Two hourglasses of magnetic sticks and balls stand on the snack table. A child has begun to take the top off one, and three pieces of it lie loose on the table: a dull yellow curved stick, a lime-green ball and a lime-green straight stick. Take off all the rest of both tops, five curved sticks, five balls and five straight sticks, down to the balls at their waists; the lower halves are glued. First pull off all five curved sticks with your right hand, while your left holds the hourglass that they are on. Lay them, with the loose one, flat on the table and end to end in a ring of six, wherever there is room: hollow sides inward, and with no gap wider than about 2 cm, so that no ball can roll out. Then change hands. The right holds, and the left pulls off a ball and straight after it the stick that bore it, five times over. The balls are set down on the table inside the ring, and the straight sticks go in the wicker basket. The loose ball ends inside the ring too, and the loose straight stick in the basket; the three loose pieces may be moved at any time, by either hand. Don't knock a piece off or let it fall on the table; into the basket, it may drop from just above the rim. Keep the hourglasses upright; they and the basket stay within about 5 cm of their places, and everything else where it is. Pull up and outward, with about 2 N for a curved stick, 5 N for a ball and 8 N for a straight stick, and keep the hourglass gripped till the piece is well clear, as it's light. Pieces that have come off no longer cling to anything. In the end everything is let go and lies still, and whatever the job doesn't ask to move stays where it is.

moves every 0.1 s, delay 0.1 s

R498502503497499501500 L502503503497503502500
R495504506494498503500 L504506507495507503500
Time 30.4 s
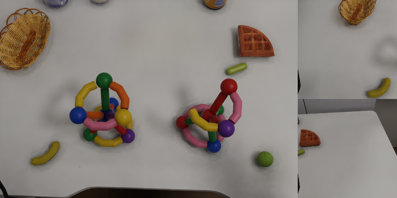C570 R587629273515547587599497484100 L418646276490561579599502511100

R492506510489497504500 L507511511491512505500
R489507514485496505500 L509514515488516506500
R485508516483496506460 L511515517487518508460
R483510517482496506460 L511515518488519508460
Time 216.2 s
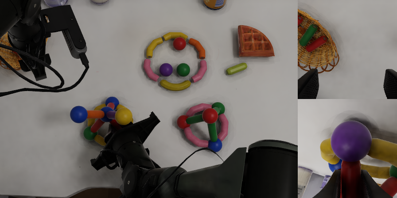C570 R478694304470567568422525442017 L437663331480597512538519409063

L528478467503486487500
L529480467503486487500
L529482466502485487500
L529486465501485488500
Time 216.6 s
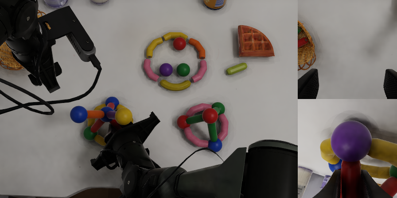C570 R478694304470567568422525442017 L445657322490599514553517417063

L529488464500484488500
L529492463498484489500
L529496463497484489500
L527502463496484490500
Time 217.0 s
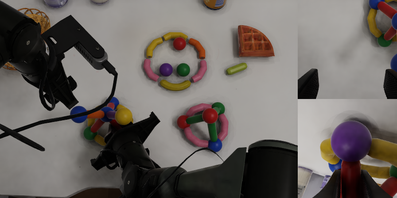C570 R478694304470567568422525442017 L453654311499599514567511427063

L525507465495484492500
L517505475496489494500
L513510486498493495500
L511514493500495496500
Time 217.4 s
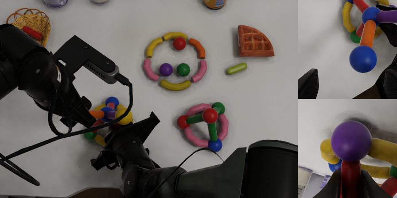C570 R478694304470567568422525442017 L459657301502600509578504437063

L509512496500497497500
L508511499500498497500
L506512500
L506513500
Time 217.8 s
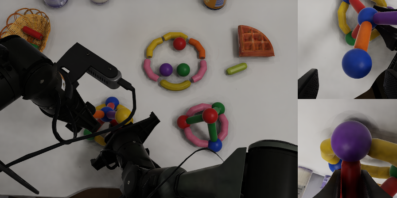C570 R478694304470567568422525442017 L460660300504600509579502439063

L505513500
L505510501
L505509501
L505509500
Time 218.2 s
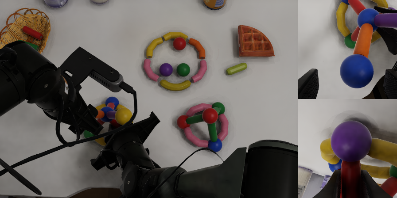C570 R478694304471567568422525442017 L461664300504599509579502439063

L504510500
L504509500
L504506500
L504503500
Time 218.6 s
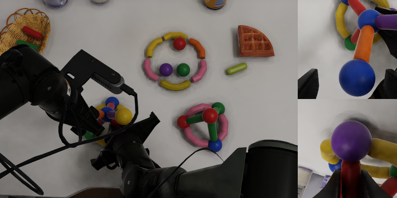C570 R478694304471567568422525442017 L461666300504599509579502439063

L503501499
L503501499
L503501499
L502501500
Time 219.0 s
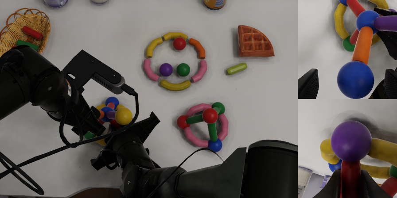C570 R478694304471567568422525442017 L461667300505599509580501439063

hold
hold
hold
hold
L500500500500500500460
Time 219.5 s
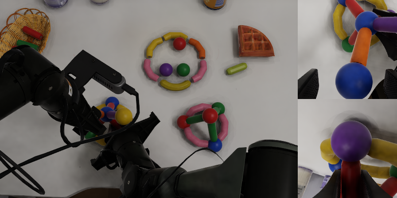C570 R478694304471567568422525442017 L462667300506599509580501440063

L500500500501500500460
L500500500500500500472
L500500500500500500489
L500500500500500500489
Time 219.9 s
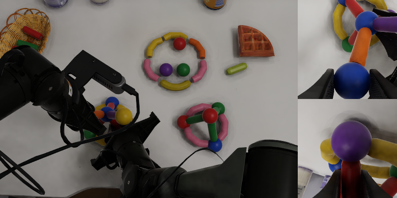C570 R478694304471567568422525442017 L462667300506599509580501440033

L500500500500500500489
L499498499
L498497499
L497496498
L496494498
L494490496
L491486494
L488476493
L484468491
L488473494
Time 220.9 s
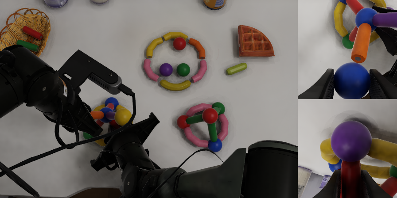C570 R478694303470567568423525442017 L460664299506599508580501440033

L493483497
L497491499
L498493500
L499493500
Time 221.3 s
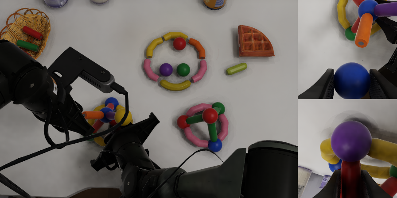C570 R478694303470567568423525442017 L458660297505600508580501440033

L499493500
L499495500
L499497500
hold
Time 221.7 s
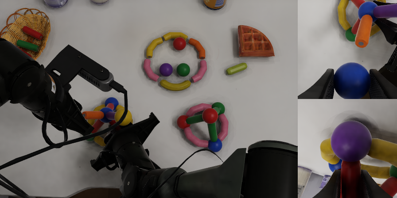C570 R478694303470567568423525442017 L458658298506599509580501440033

hold
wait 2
L505499506500498500490
L510498513500496500490
L517498522500493500490
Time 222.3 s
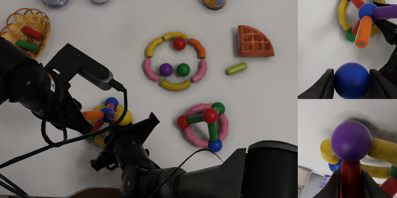C570 R478694303470567568423525442017 L458657299506599509580501440033

L522500527499491500490
L525503530498490500490
L526505531498490501490
L527509530497490501490
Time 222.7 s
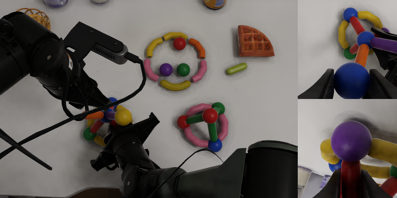C570 R478694303470567568423525442017 L466656308507599510585499448033

L527512529497490501490
L527515528497490501490
L528517527497490501490
L528519525497490501490
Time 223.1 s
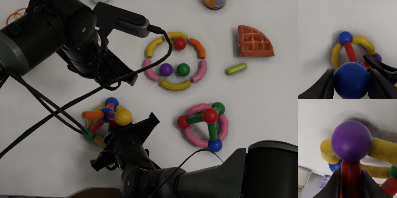C570 R478694303470567568423525442017 L475658318506599509591498458033

L528521525497490501490
L528523524497490501490
L528524523497490500490
L528525522498490500490
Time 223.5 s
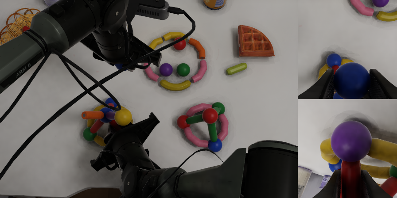C570 R478694303470567568423525442017 L484664327506600507595497468033

L528526521498491500490
L528527521498491499490
L528527521499491499490
L528527520499490499490
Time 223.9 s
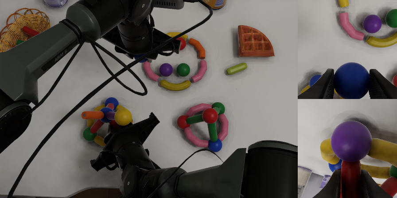C570 R478694303470567568423525442017 L493671335507600507597495478033

L529527520500490498490
L528528519500491498490
L528529519501491498490
L527530519501491497490
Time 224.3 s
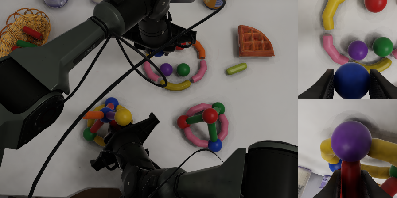C570 R478694303470567568423525442017 L502679343508599509599493488033

L527531519501491497490
L518523512501494498490
L515523509501495498490
L514523507502496498490
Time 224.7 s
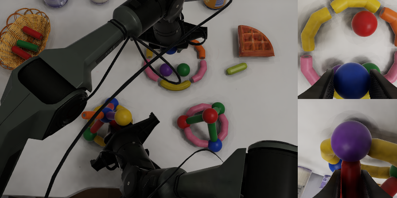C570 R478694303470567568423525442017 L508687348510599510599490497033

L515523509502496498490
L511523506502498499490
L507522503
L505519501
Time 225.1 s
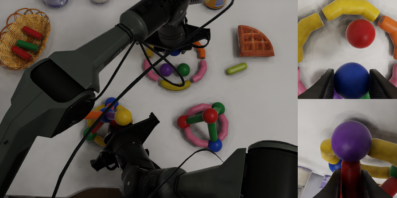C570 R478694303470567568423525442017 L511692350511599511599488500033

L504518500
L503517498
L503517498
L503517498
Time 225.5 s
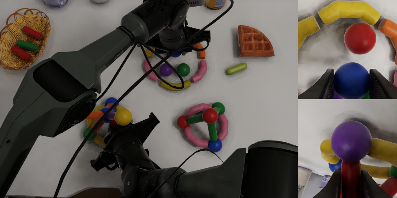C570 R478694303470567568423525442017 L512695351512598512599488500033

L503517498
L502516498
L502513498
L502510497
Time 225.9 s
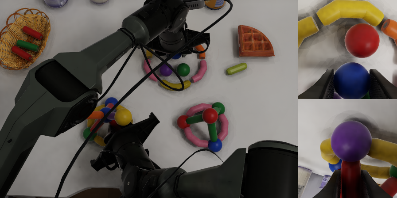C570 R478694303470567568423525442017 L512698351512599512599488500033

L502509497
L502509498
L502508498
L502507498
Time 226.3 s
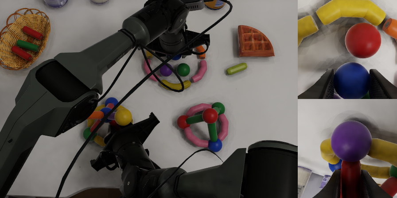C570 R478694303470567568423525442017 L512699350512599512599488500033

L501505499
L500503500
hold
hold
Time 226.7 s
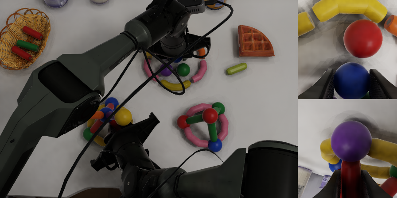C570 R478694303470567568423525442017 L512701350511599512599488500033

hold
hold
L500499500500500500514
L500499500500500500507
hold
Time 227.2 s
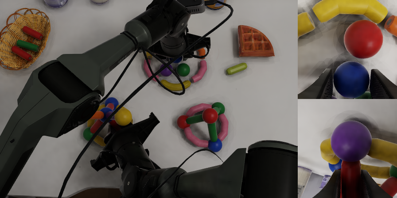C570 R478694303470567568423525442017 L512701350511599512599488500039

hold
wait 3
L500491500
L500482500
L496472495499502501500
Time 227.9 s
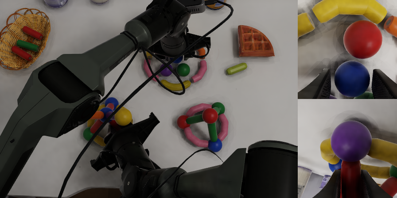C570 R478694303470567568423525442017 L513700350512599512599488500040

L491465491498505502500
L484462484498510503506
L478464479497514504506
L472470476496516504500
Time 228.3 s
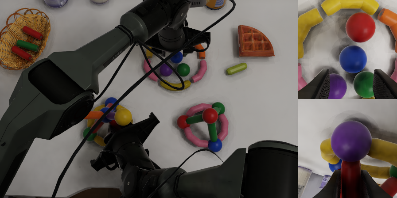C570 R478694303470567568423525442017 L510690347510599511599491494043

L469474476496517505500
L467476476496516504500
L466476477496516504500
L465476477497515503500
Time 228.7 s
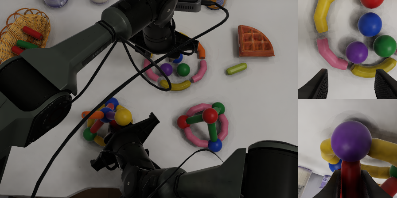C570 R478694303470567568423525442017 L501682340507600507597495476045

L466476477497515503500
L466477475498515503500
L466478475498515502500
L467479473498516502500
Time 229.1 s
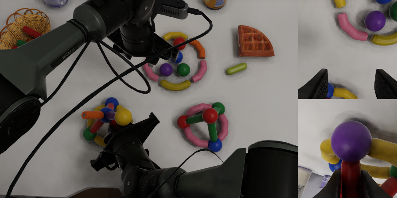C570 R478694303470567568423525442017 L490674334504600504592498461045

L467479474499516502500
L469480471499517502500
L469481469499517502500
L471483467499519503500
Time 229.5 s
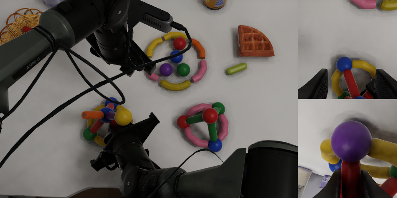C570 R478694303470567568423525442017 L480668326503600504583500445045

L472485465500520503500
L475489462500521503500
L477492460499522504500
L481499459498524504500
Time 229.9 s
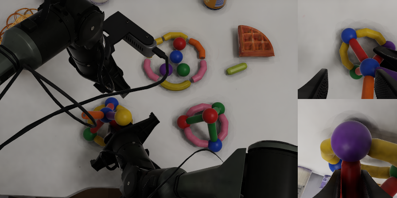C570 R478694303470567568423525442017 L472663315502600503570501429045

L486504459498524503500
L491504470498517502500
L494511480498512501500
L497516488499508500500
